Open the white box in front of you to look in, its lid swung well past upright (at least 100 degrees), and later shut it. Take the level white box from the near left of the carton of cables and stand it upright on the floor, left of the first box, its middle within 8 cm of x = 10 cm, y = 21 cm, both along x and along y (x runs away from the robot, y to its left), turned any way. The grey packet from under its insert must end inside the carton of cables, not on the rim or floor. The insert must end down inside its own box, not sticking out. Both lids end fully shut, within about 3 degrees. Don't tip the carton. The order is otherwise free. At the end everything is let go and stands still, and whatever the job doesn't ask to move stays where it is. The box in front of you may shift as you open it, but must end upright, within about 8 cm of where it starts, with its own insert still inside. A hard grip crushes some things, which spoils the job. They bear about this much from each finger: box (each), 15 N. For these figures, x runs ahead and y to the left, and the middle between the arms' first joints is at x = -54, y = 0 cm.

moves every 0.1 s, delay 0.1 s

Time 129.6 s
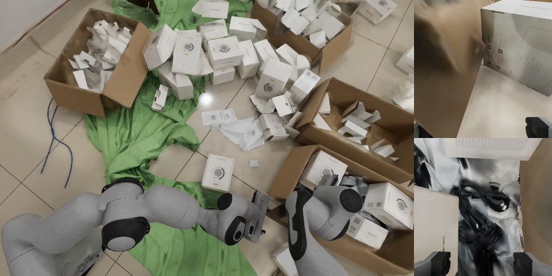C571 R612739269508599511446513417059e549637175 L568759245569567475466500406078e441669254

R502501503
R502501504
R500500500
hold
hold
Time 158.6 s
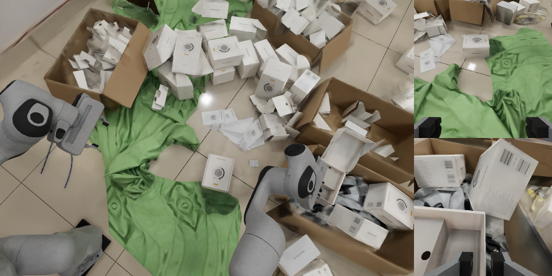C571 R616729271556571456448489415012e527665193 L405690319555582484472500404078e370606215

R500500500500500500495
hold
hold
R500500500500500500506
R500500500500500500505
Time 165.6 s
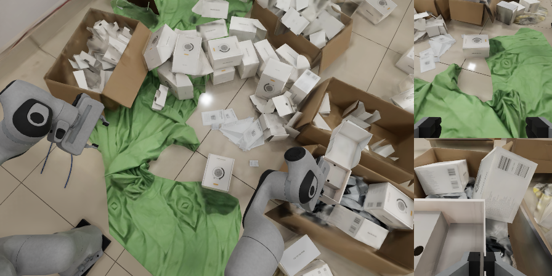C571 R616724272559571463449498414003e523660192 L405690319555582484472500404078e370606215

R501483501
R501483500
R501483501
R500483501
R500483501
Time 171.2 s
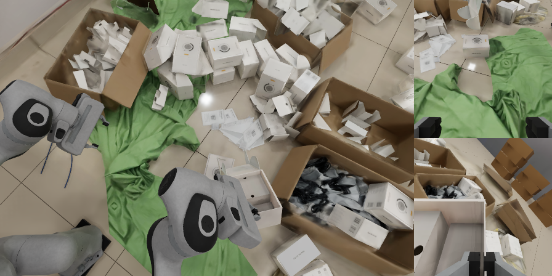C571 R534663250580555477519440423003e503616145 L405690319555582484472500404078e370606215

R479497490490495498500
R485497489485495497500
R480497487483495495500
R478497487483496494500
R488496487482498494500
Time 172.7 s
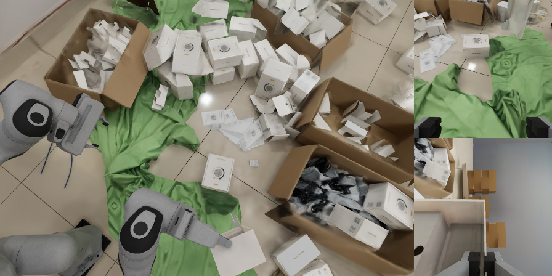C571 R516661230592498460499400504003e488623146 L405690319555582484472500404078e370606215

R496502487482501493500
R496503487482500492500
R495504486482500492500
R495504486482500493500
R496504485483501493500
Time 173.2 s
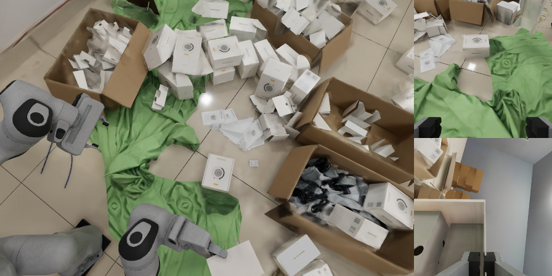C571 R514663223590473465487408536003e486624144 L405690319555582484472500404078e370606215

R496505486483500493500
R496505487482500493500
R496505488482500493500
R496504489482501493500
R497505490482500493500
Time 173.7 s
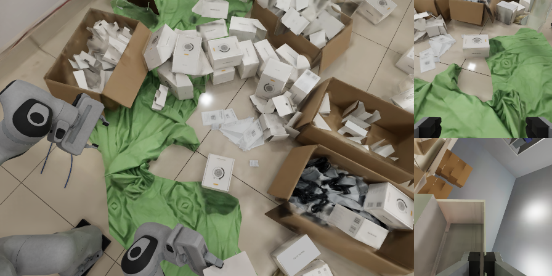C571 R511667217585453477476427564003e485623141 L405690319555582484472500404078e370606215

R497505491482500493500
R497505493482500493500
R497504494483500493500
R497505496483500493500
R497506496482500493500
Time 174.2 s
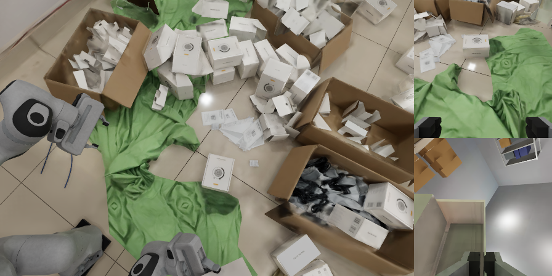C571 R510670214578438496468454583003e485622139 L405690319555582484472500404078e370606215

R497506497482500493500
R497506496482500493500
R497505496483501493500
R497506497483500493500e510493498
R497506497482500493500e512493498
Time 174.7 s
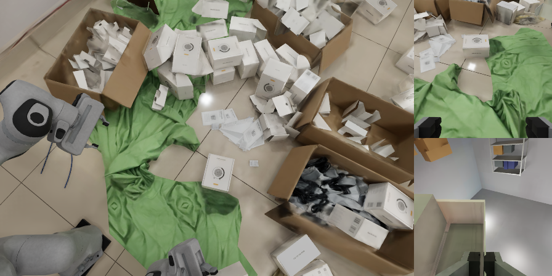C571 R508674212569430517464488593003e487620136 L405690319555582484472500404078e370606215

R498506497482500493500
R498505497483500493500
R496506497483500492500
R496506497483501493500
R497505497484501494500
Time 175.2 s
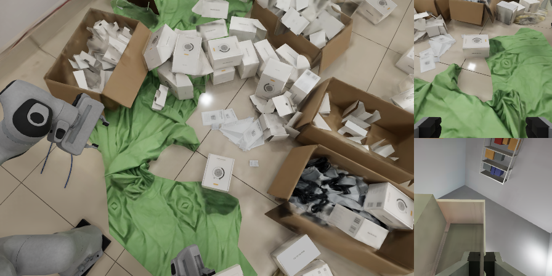C571 R506678210560431540465523591003e493616133 L405690319555582484472500404078e370606215

R498503498489500496500
R499502498490500496500
R499504498488501495500
R498503498490500496500
R498502498492500497500
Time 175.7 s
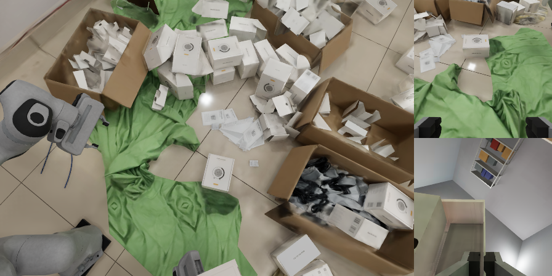C571 R505681209555437555467544584003e499613131 L405690319555582484472500404078e370606215

R499502500493501496500
R499501500496501497500
hold
hold
hold
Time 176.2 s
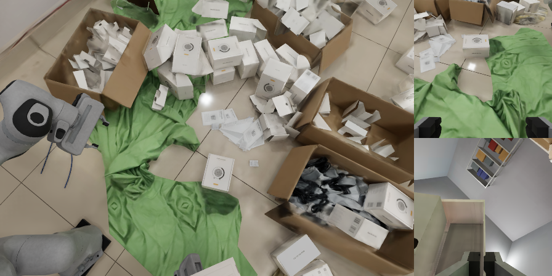C571 R505682209553439559469550581003e501611130 L405690319555582484472500404078e370606215

hold
R499499497505500502500
R499500493509500504500
R497502490514501505500
R496502488517501506500
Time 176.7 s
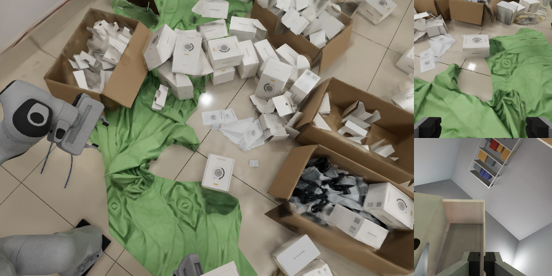C571 R505681207556435551466538586003e497614131 L405690319555582484472500404078e370606215

R496502488519501507500
R496502488518500507500
R497502487518500507500
R497502487518501507500
R497502487518501507500
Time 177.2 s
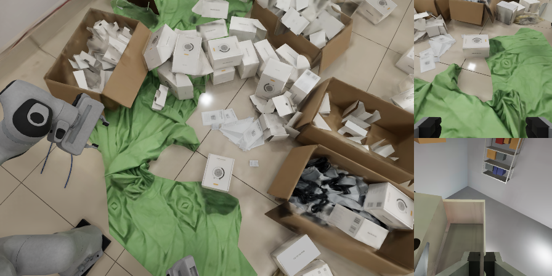C571 R503682200565430528464503593003e484620132 L405690319555582484472500404078e370606215

R497502488518501507500
R498502488518501507500
R498502488518501507500
R497502488518501507500
R497502488518500507500
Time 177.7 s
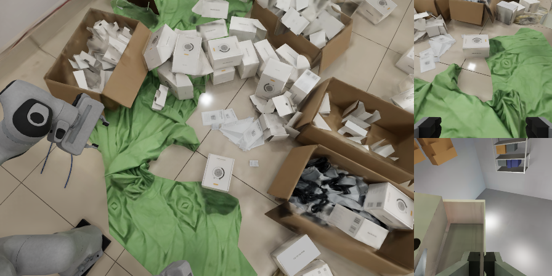C571 R502683194575433505466468589003e479624133 L405690319555582484472500404078e370606215

R497502488519500507500
R497502488518501507500e501501504
R493505498517501506500e496505508
R490508508517501506500
R488511522510501503500
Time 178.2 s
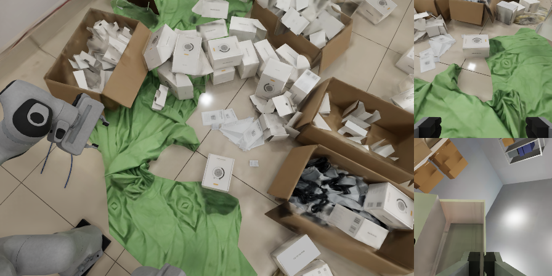C571 R499685192582445485472438573003e477627136 L405690319555582484472500404078e370606215

R487512530503501501500
R490509529
R490507529
R489507532500500502500
R489507530
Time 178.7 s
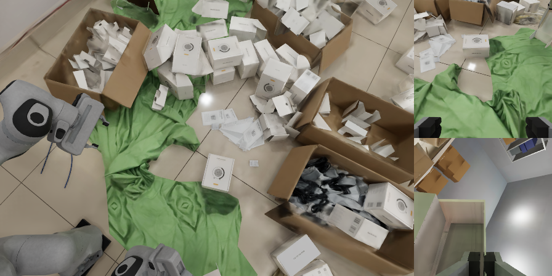C571 R493690206583447483473435571003e470637142 L405690319555582484472500404078e370606215

R490509530499500502500
R491511531
R491510530499500502500
R492513529499501502500
R492515530499500504500
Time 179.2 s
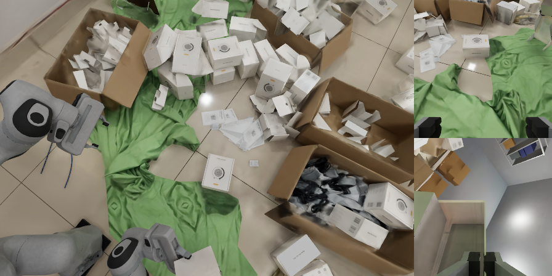C571 R488694221584448484475436573003e465647149 L405690319555582484472500404078e370606215

R492514528499500504500
R493516527499500503500
R493519528499500503500
R493518526
R494520526498501503500
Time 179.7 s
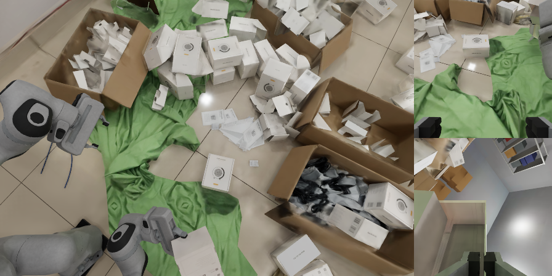C571 R484703236587453485478436574003e464659157 L405690319555582484472500404078e370606215

R495521525497501505500e504525520
R495520524498500505500e505523519
R497520524498500505500
R498522524496500505500
R497522522496500505500
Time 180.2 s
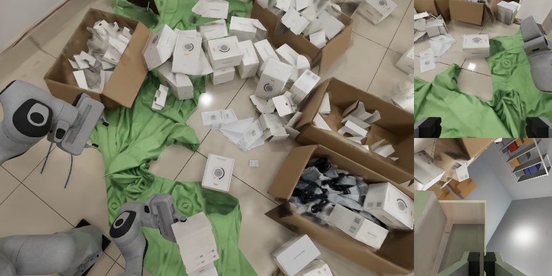C571 R482714248591460488483439577003e465670165 L405690319555582484472500404078e370606215

R500522522492499507500
R503522524488498510500
R503513516492498507500
R504511513493498507500
R503514513490497508500
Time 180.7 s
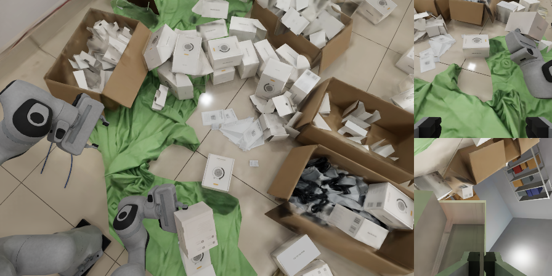C571 R483724257596471496489449585003e468676170 L405690319555582484472500404078e370606215

R504512512491497508500
R506508508493498507500
R505509507494498507500
R504508506495498506500
R503506505495499504500
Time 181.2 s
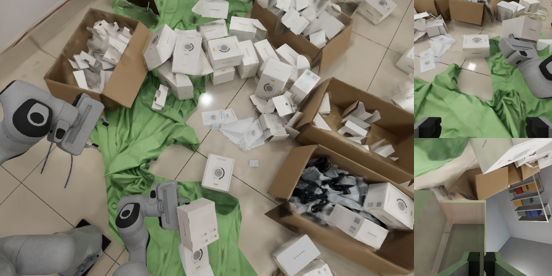C571 R485730262599484503491460591003e470673171 L405690319555582484472500404078e370606215

R503505504496499503500
R503505503497499504500
R503505504496498505500
R503505504496498505500
R503502502498499502500
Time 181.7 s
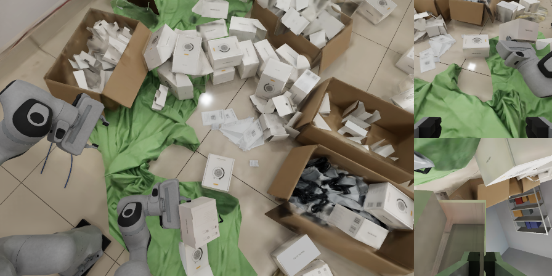C571 R486733264599491506491466594003e471671172 L405690319555582484472500404078e370606215

R502501501
hold
hold
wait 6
R504493497497502504500
R508487494494504508500
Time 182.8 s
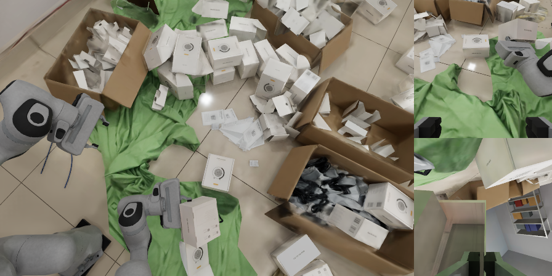C571 R486733264600492506492468594003e473667172 L405690319555582484472500404078e370606215

R513477490492506513500
R514474489491506515500
R514477488490506516500
R513480489490506516500
R512485490490506515500
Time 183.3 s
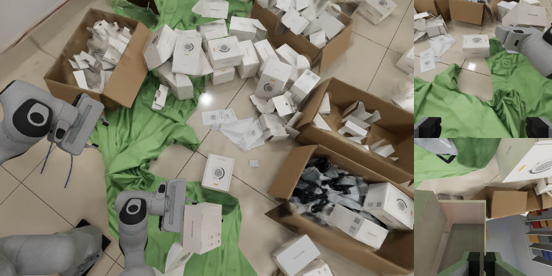C571 R493721259598518493510484598003e481651170 L405690319555582484472500404078e370606215

R510488492490505515500
R507493494490505516500
R506495496490505517500
R505498498491505517500
R504500499491504516500
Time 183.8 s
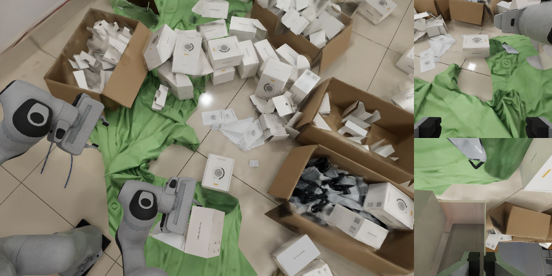C571 R497716257588543478521507598003e490641170 L405690319555582484472500404078e370606215

R502502499491504516500
R501502499491504517500
R500502502492505518500
R500501504494506517500
R499502507496508517500
